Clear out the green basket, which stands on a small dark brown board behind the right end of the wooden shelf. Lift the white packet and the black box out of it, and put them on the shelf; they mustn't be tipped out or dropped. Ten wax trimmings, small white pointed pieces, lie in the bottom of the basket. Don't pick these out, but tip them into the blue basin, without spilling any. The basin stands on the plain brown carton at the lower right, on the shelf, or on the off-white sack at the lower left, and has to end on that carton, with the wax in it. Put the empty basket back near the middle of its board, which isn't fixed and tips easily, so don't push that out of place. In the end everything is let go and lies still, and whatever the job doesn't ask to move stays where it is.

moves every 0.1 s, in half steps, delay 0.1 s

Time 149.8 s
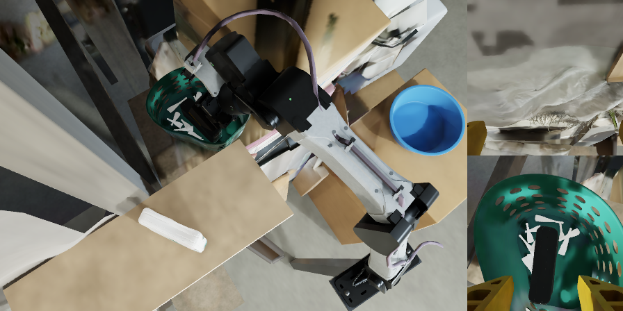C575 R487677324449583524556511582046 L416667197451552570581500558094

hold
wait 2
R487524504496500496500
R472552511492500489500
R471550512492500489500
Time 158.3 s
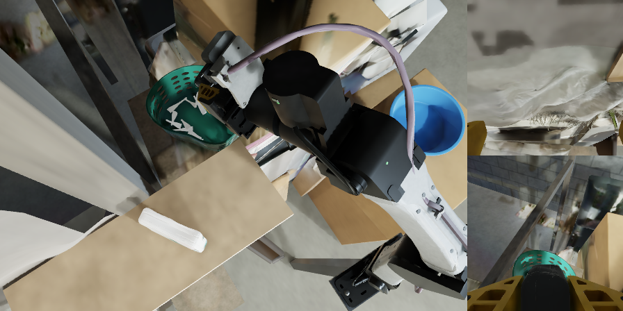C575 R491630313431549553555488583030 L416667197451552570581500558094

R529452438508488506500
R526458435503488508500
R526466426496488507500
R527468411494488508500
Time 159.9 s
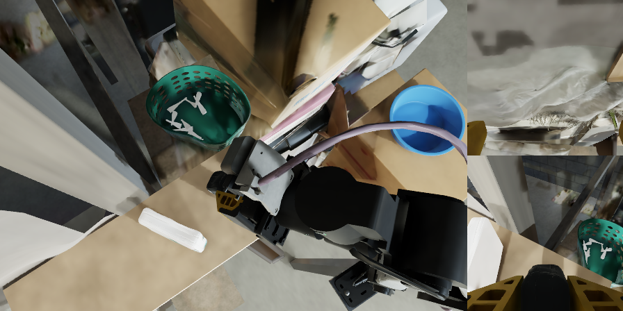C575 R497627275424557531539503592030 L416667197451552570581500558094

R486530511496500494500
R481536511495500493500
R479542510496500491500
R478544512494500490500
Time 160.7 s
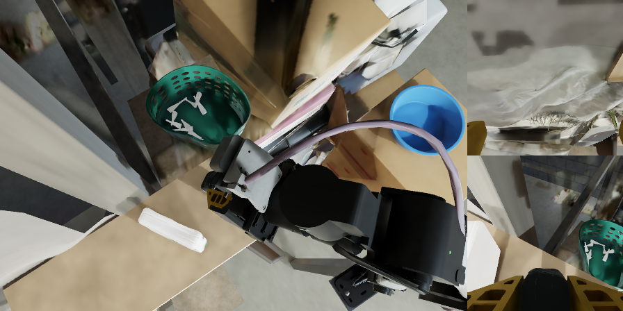C575 R494629276424557531539503592030 L416667197451552570581500558094

R486546511495500488500
R488542510495500488500
R488538510495500488514
R489532508495500488500
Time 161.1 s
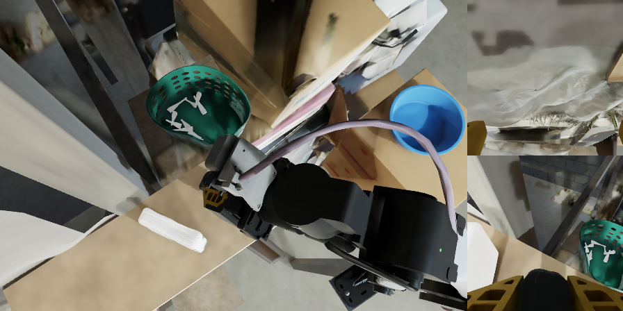C575 R493630276424557531540503592032 L416667197451552570581500558094

R491532509495500488507
R492520507495498493500
R497512505
R500508504
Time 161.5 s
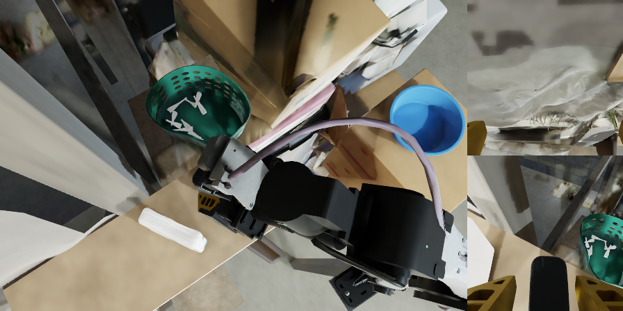C575 R492633277426560530540502592043 L416667197451552570581500558094

R499512506
R499514506
R498512504
R497512501
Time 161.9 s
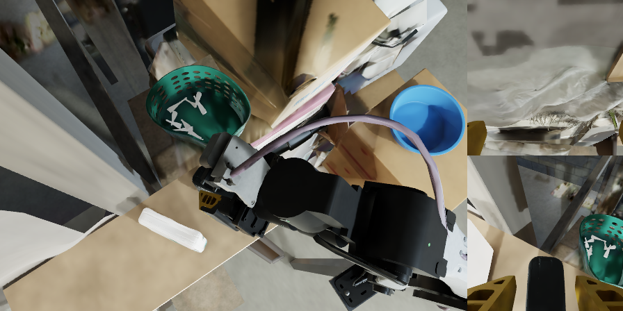C575 R492633277426560530540503592043 L416667197451552570581500558094

R496512500
R497510501
R497510501
R499508502
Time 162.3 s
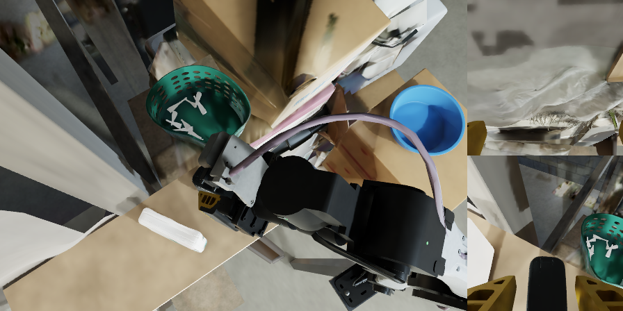C575 R492633277426561529539504592043 L416667197451552570581500558094

R499506502
hold
hold
hold
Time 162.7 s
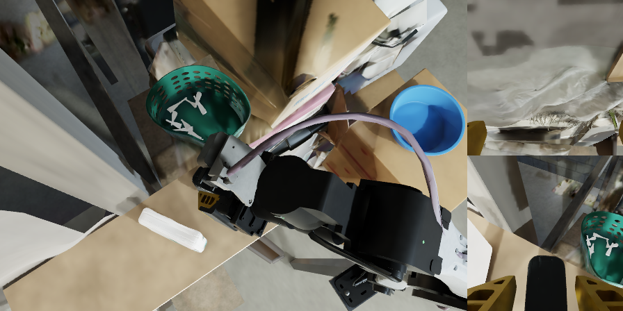C575 R491634277427562529539504592043 L416667197451552570581500558094

hold
R508470497504500509500
R516440495508498520500
R527424509510496525500
R535412524511494532500
R540432545511494528508
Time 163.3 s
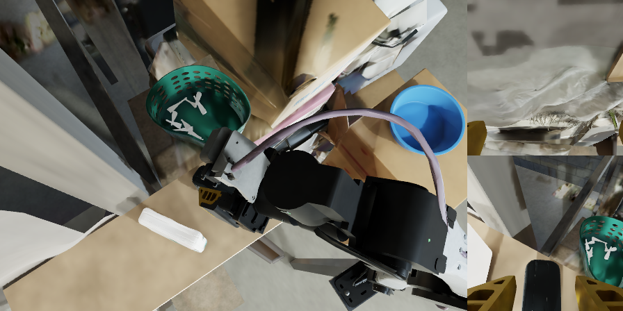C575 R492631280424558530539504592043 L416667197451552570581500558094

R542454550508494520508
R534480539506492510505
R518504540504492502505
R513518545504494497500
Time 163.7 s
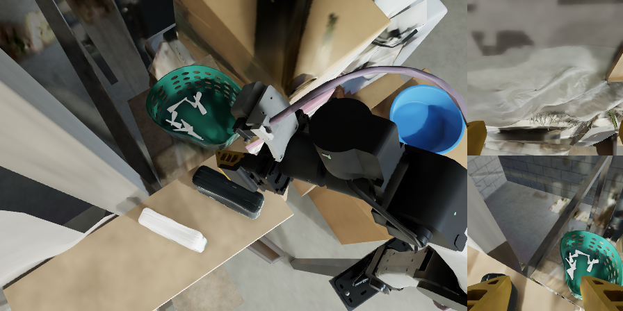C575 R498627291421552533541505591051 L416667197451552570581500558094

R515522555504498496500
R508514538
R503522538503496495500
R500536545501498494500
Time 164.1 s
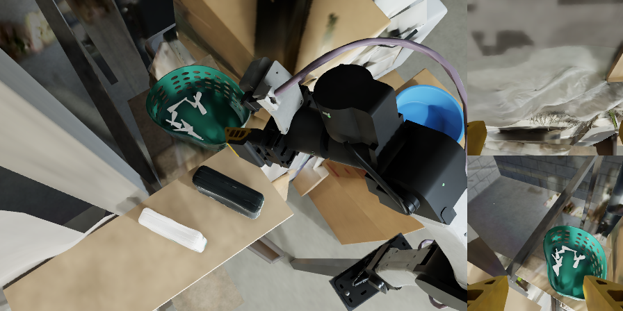C575 R501631300423554534543504590054 L416667197451552570581500558094

R500550558501500489500
R496542543500498491500
R495542540500498491500
R497544541500498491500
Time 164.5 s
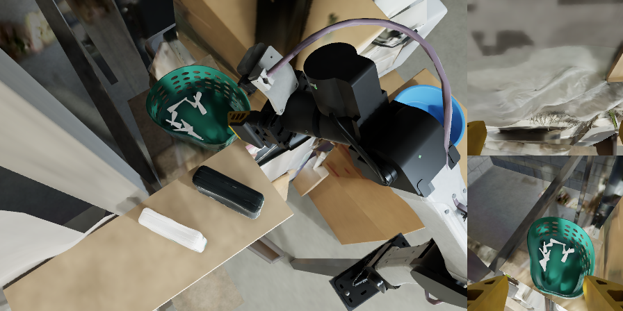C575 R502640309428560535545502589054 L416667197451552570581500558094

R499554551499498488500
R495546540500498491500
R493550537498496490500
R493552537498496490500
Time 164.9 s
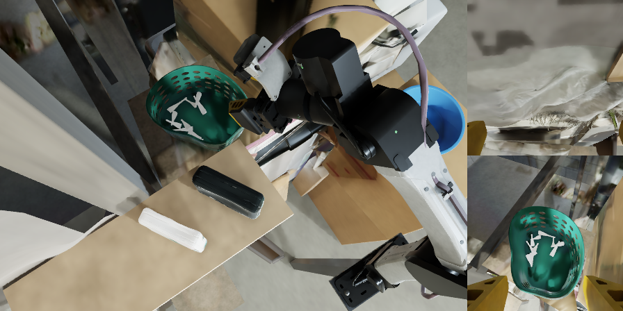C575 R503649317433565534546501589054 L416667197451552570581500558094

R494560544498496490500
R492552534497496492500
R489556530497494492500
R488550528499494493500
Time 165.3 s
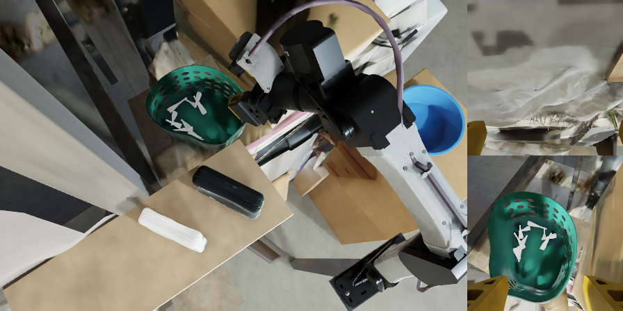C575 R503659323437571532546501589054 L416667197451552570581500558094

R488552528497496492500
R489550526497496492500
R491532518
R493522514499496497500
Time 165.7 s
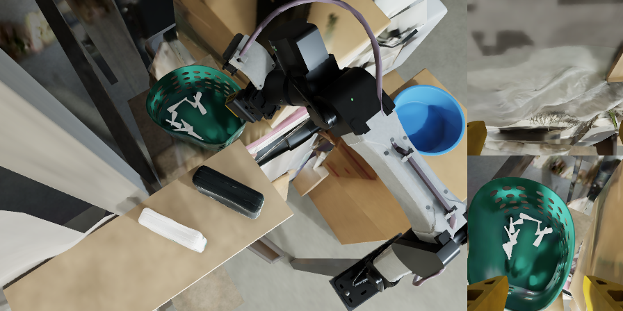C575 R502667326440574530545501589054 L416667197451552570581500558094

R492518512
R491518513501498498500
R490518511
R491518509499498497500
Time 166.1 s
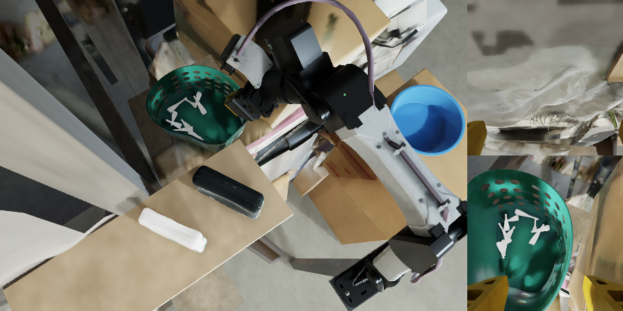C575 R501671328441576529544500590054 L416667197451552570581500558094

R493518510
R494518512
R495516511501498498500
R495510509
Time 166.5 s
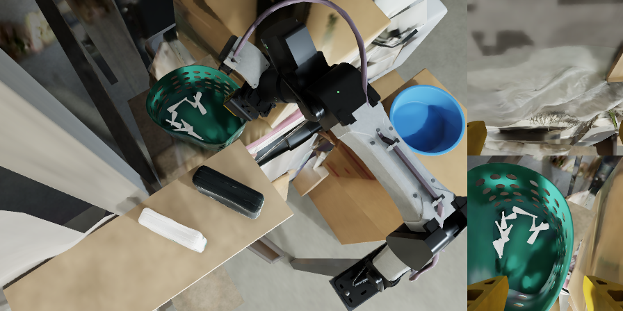C575 R501675329442577528544501590054 L416667197451552570581500558094

R495506506
R495502506
R496500504
R496500504
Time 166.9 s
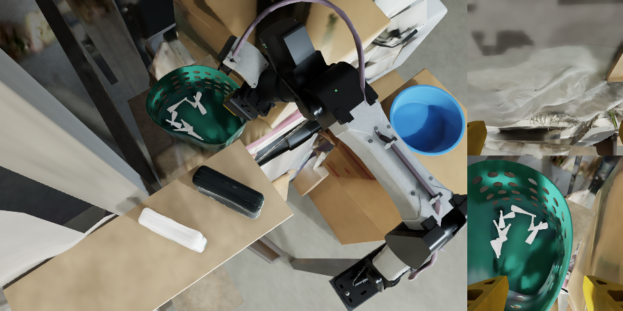C575 R501676330443577527544500590054 L416667197451552570581500558094

R496498503
hold
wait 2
R495506518494510508492
R491516536486520515492
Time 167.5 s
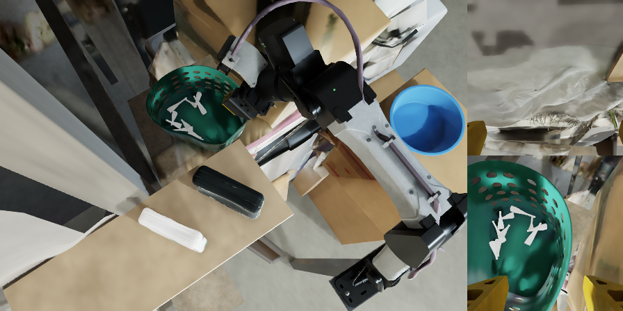C575 R500676331442577528543500590053 L416667197451552570581500558094

R489530544478526518487
R486540540472528520491
R481544529476522517495
R478548518480516512500
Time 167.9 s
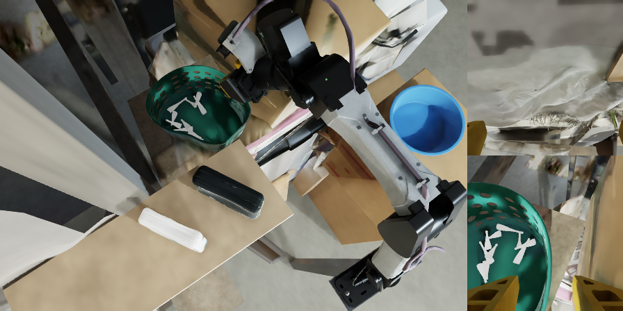C575 R498679339439573531553509585038 L416667197451552570581500558094

R476550508484510505500
R476552503487506503500
R479544501490504502500
R482536495493502501500
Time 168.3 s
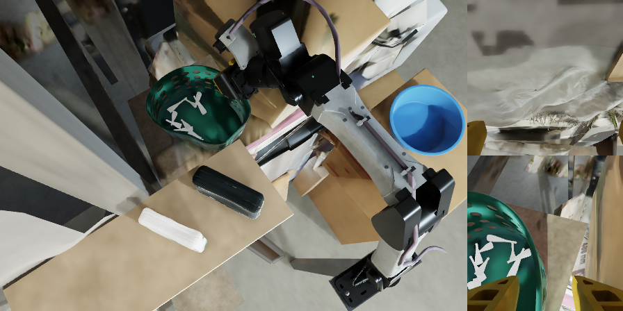C575 R495686343438573530557514581038 L416667197451552570581500558094

R487522491493502501500
R488514489
R488510487
R488510487
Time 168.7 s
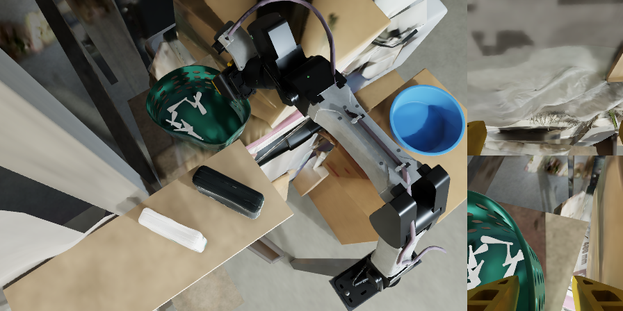C575 R494689344438573530558516580038 L416667197451552570581500558094

R488508487
R488508487496500500490
R492508489496500498490
R496508494498500499495
